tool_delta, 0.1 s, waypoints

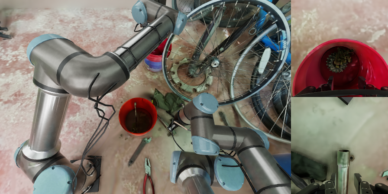R 166 676 161, -17 99 -2, -77 -14 -63, 38. L 80 558 659, 5 100 6, -6 -6 100, 50. Camera 743, 3 89 45, 100 -3 0

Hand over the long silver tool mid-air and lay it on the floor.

R501500501500500499499 L497501472500498499499
